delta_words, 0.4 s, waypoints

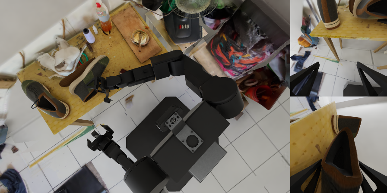R -299 1041 223, -96 22 -15, -23 -97 3, 84. L -278 1085 -25, -68 54 49, 65 14 75, 99. Base. Camera 1106, 0 99 16, 100 0 0

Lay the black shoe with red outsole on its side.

R right 3 down 1 away 1 tipaway 1 open 15 L right 0 tipaway 0 B500500500
